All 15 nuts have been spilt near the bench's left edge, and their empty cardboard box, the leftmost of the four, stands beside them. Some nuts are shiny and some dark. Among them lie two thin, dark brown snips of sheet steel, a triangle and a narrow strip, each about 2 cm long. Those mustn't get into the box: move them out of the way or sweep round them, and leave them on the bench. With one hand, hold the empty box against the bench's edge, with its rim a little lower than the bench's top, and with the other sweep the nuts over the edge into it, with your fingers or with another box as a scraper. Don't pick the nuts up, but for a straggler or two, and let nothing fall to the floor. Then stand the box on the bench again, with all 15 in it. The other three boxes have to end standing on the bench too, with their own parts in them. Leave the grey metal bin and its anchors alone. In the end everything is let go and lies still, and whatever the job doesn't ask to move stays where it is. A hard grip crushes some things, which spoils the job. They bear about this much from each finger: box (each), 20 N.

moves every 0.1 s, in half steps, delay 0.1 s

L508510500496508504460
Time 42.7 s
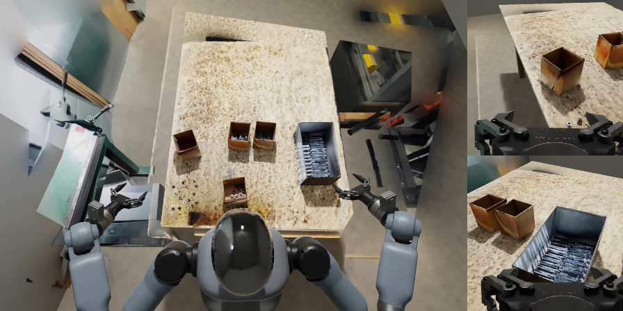C568 R613758332466558574591500541103e612728191 L390760324529561574593500464104e395725184

L516522499492516508460
L528538499487530517460e451428527
L534552498483538521460e438414539
L538560496479542523470
L538558496481544523482
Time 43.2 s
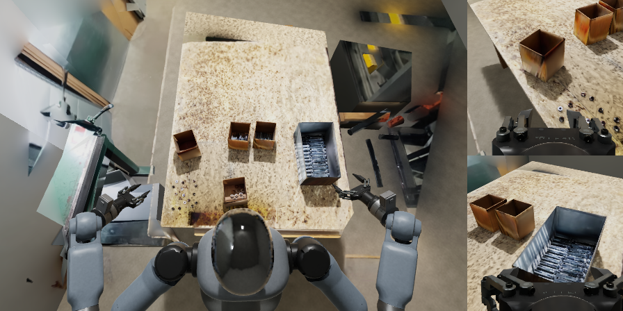C568 R613758332466558574591500541103e612728191 L396769324536571560582507443045e386714190

L540556498481544523494
L540556496481542521500
L542554498481544521500
L538556498481544523500e451476595
L540556498481544523500
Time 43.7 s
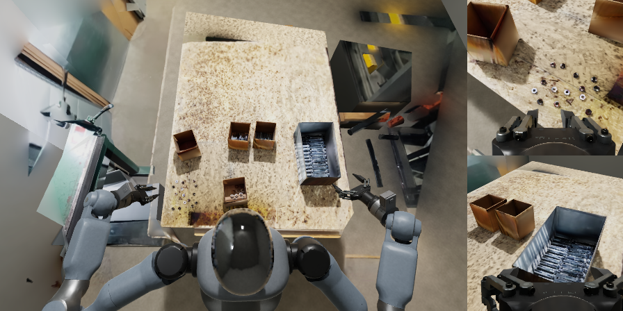C568 R613758332466558574591500541103e612728191 L406784322537587531551509414034e372706210

L540556496481544523500
L544562498483542521500
L548572499483540521500
L542568496487524513500
L536558496494510504500
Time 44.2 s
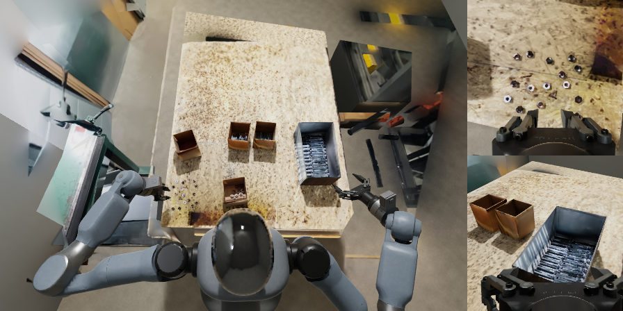C568 R613758332466558574591500541103e612728191 L417800322526596505516501401034e363705236

L514532497
L506510496
hold
hold
L508530500500500500494
L516560499500500500494
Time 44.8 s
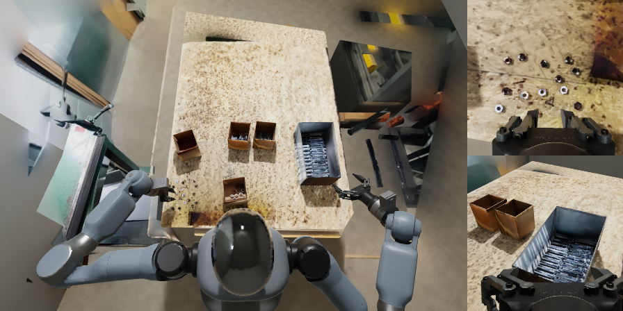C568 R613758332466558574591500541103e612728191 L420806322525597504513500401033e363705243

L516564493498500500495
L512552497
L508534500
L506522498
L502512500
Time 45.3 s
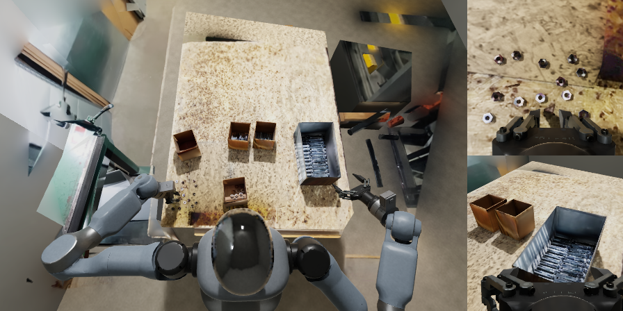C568 R613758332466558574591500541103e612728191 L423818322524597504514500401028e362707249

L502508500
L502506500
L502504500
hold
hold
hold
hold
hold
L502504498
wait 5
L502504498498500500495
L502504498498500500495
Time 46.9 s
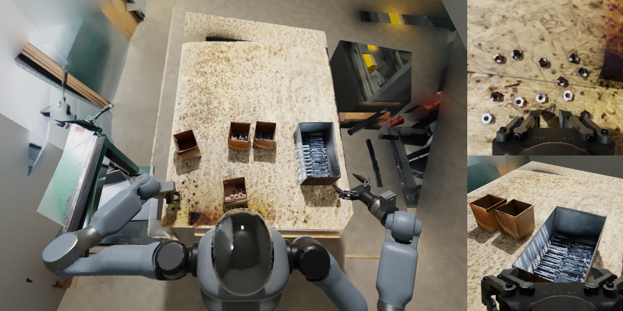C568 R613758332466558574591500541103e612728191 L423819322524597504514500401027e362707249

L502504498498502500492
L502504496498502500492
L502504494498500498492
L502504494498500498492
L500496496500500500492
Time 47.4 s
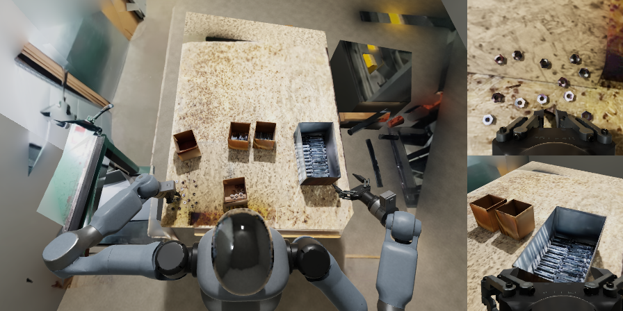C568 R613758332466558574591500541103e612728191 L423819322525597504513500401017e362707250

L500488496500500500495
L500472496500500500495
L496456504502500500506
L496468508
L496488508
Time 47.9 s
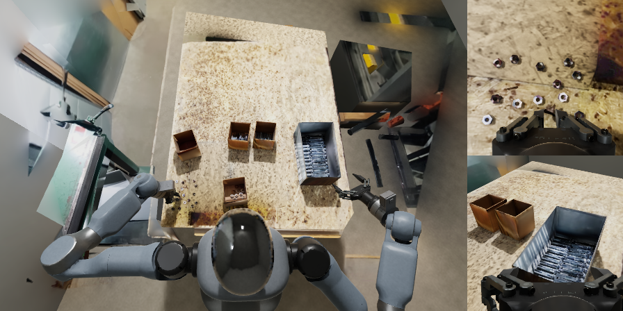C568 R613758332466558574591500541103e612728191 L424814321525597502513499401017e362706248

L496498504
L496498504
L496496502
L496496502
L498498502
hold
L515498521
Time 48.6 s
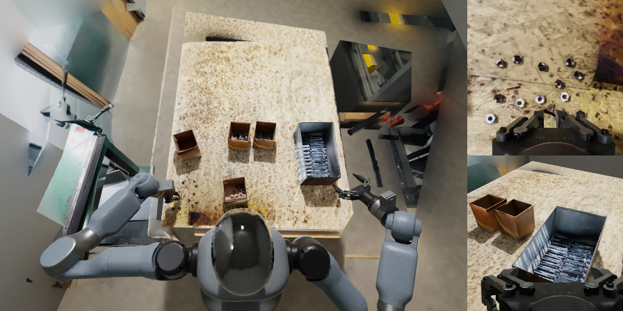C568 R613758332466558574591500541103e612728191 L424813321525597503513500401017e362707249

L532498538
L564500571
L579500590
L588498604e530500649
L586500606e542490650
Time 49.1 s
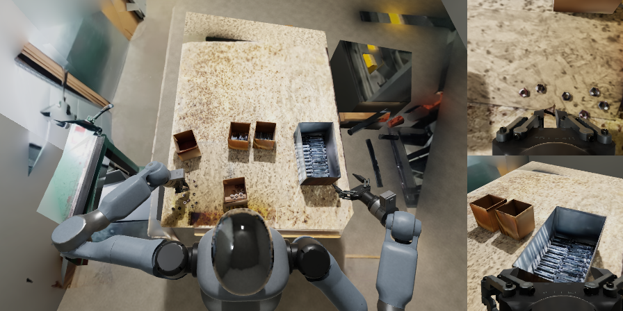C568 R613758332466558574591500541103e612728191 L437813336525597503513499401017e365710267

L580500606
L582502604500502502500
L573506592
L562508579e563486595
L535528548e547484564
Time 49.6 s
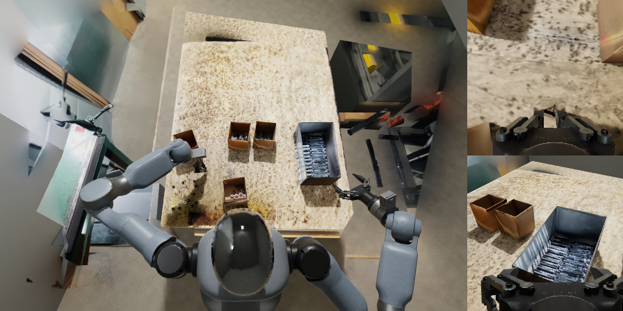C568 R613758332466558574591500541103e612728191 L458813360525597503512500401017e377709298

L514540529
L500532506
L504512498
L504500500
L504500500
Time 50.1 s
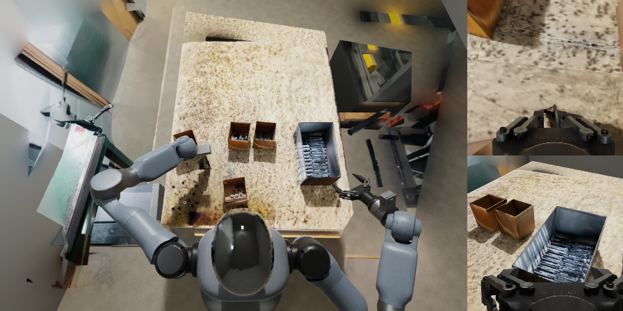C568 R613758332466558574591500541103e612728191 L461819365525597503512500401017e383709305

L504500500
L504500500
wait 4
L500474500500502500514
L498448498500504500506
L479444487502524502500
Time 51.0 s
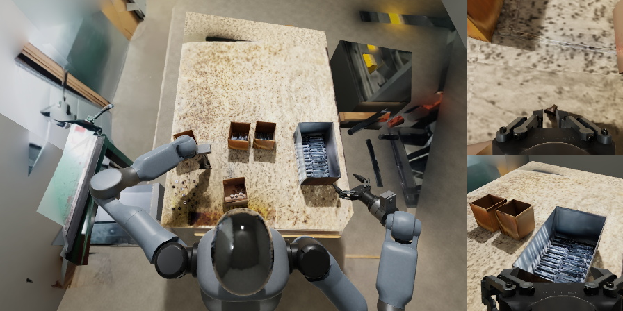C568 R613758332466558574591500541103e612728191 L462816365525597502511499401022e383707305

L458456472502540502500e487440481
L448476463500548504500e487446479
L444488465502552504500
L446496461502552504500
L446496461500552504500
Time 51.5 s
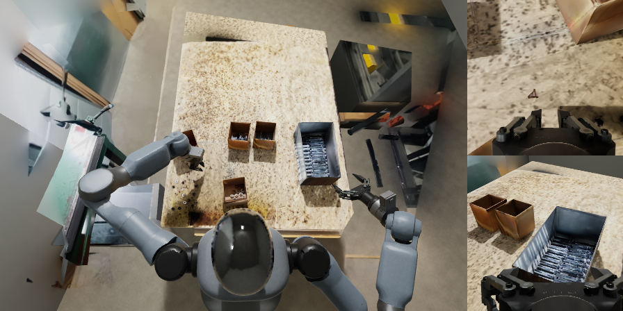C568 R613758332466558574591500541103e612728191 L452808357522597494470501405024e380696301

L452494458500552502500
L448494461502552502500
L448494459502552502500
L452494460500552502500
L452494460500550502500
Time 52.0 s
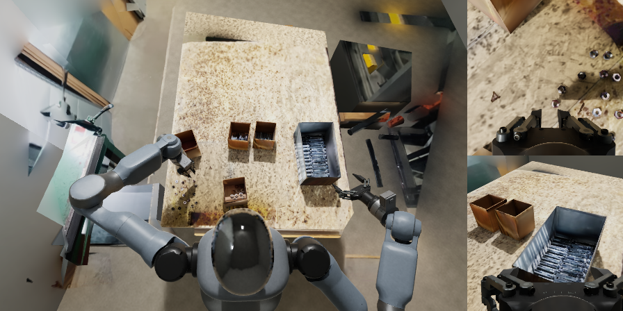C568 R613758332466558574591500541103e612728191 L439806347514598486427501431024e376694295

L452496460502550504500
L462496468500538502500
L475496473500528500500
L483498489502514500500
L496500492
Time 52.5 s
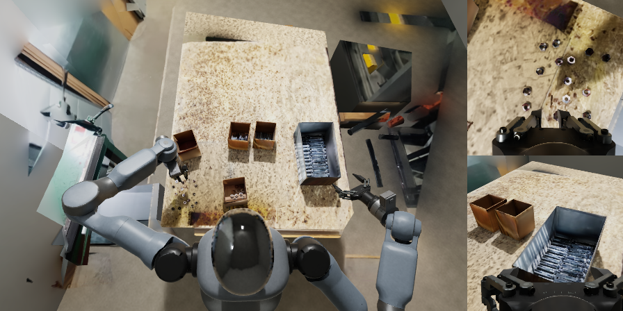C568 R613758332466558574591500541103e612728191 L429805340507598483408500461024e373693290

hold
hold
hold
hold
hold
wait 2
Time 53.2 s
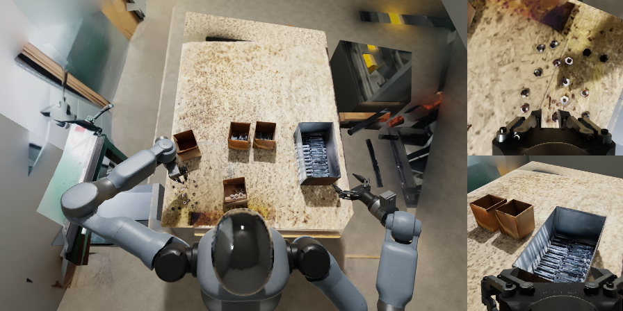C568 R613758332466558574591500541103e612728191 L429805340507598484408500462024e373694289

hold
L500530494500502500490
L501560490498506500490
L501566484496504502493
L503552490498504502500
L504534494
L504524494
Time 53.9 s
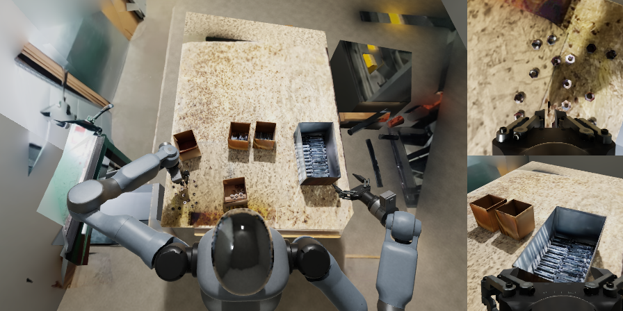C568 R613758332466558574591500541103e612728191 L429817338506598483407500464015e374697292

L502514500
L502508500
L502504502
L502502502
hold
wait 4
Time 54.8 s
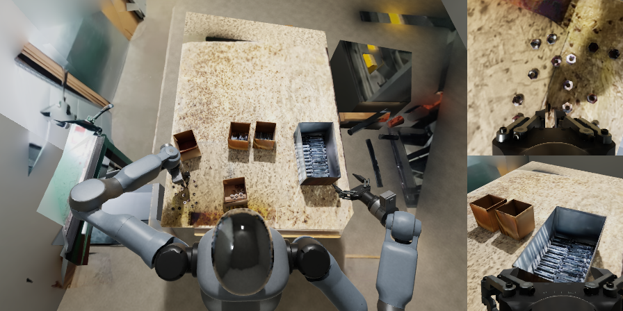C568 R613758332466558574591500541103e612728191 L429819337506598483406499465013e374698293

hold
L500504500500500500495
L500506500500500500495
L500504500500500500495
L498504498500500500495
L496504498500500502495
L496502498
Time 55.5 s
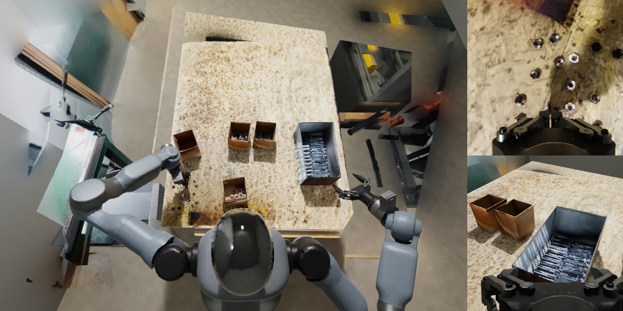C568 R613758332466558574591500541103e612728191 L430820338507598483406501465004e374698293

L496496496
L496488496
L500472498500500500506
L502458502
L502470502
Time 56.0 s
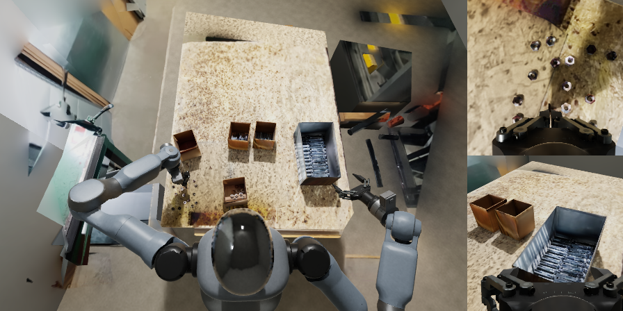C568 R613758332466558574591500541103e612728191 L429816337505598483407499465003e374697292

L502488502
hold
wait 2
L511498511500492498500
L521498523500482498500
L536498546500470500500
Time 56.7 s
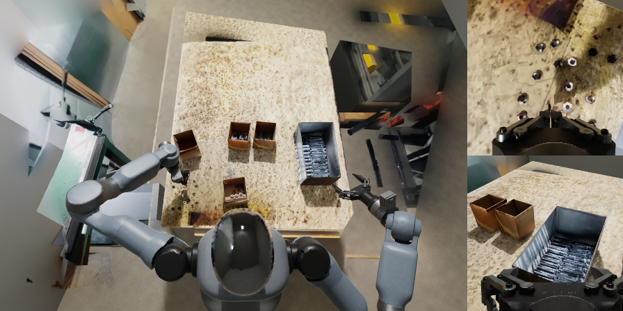C568 R613758332466558574591500541103e612728191 L431814338507598483408500460003e374696292

L549498560500460500500
L554500571500456502500
L554502571500454502500
L556500573502452502500
L556500573502452500500
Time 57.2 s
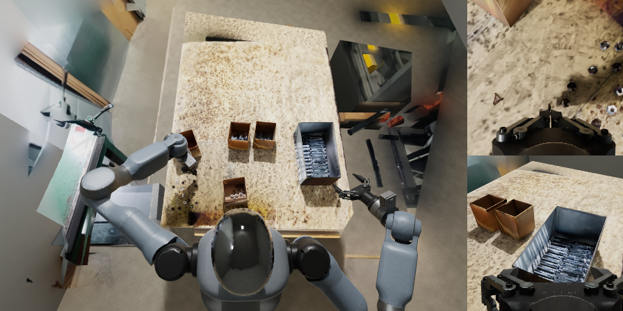C568 R613758332466558574591500541103e612728191 L444814353513598487430499428003e382697304

L558500571500454500500
L556500571500454500500
L554502569502456500500
L549508564502458500500
L532524540500474500500
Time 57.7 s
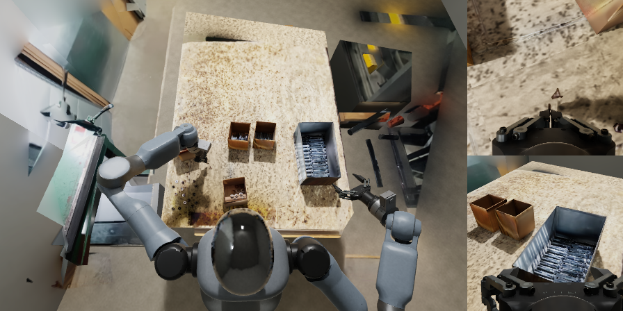C568 R613758332466558574591500541103e612728191 L457814369517598493463499407003e391699314

L517536521500490500500
L504526508
L506508504
L504500504
L506498502
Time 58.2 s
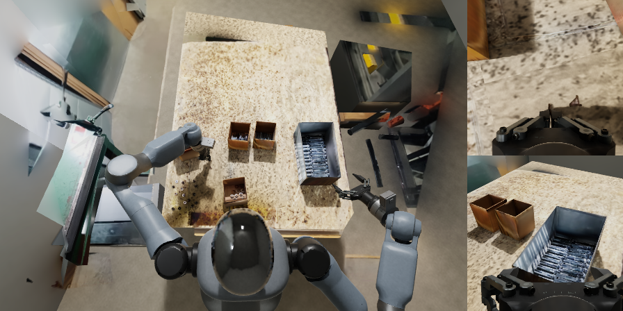C568 R613758332466558574591500541103e612728191 L461819374517598495475499403003e395704318

L506498502
L506500502
L504500502
hold
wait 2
R476504497500492500460 L500488500500500500523
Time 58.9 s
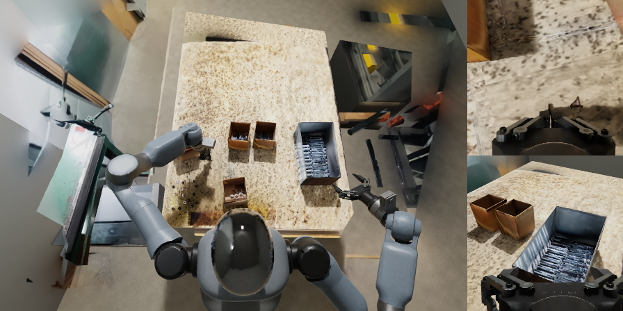C568 R613758332466558574591500541103e612728191 L461819375517598495475499403003e395704318

R454510492500484500460 L500478500500500500523
R413520487500470500460e514456497 L498460500500496498518
R387526482498462498460e522448503 L492450498500490498505
R373532477496458498463 L480444501502480494500
R369528477498456500476 L476446501501474490500
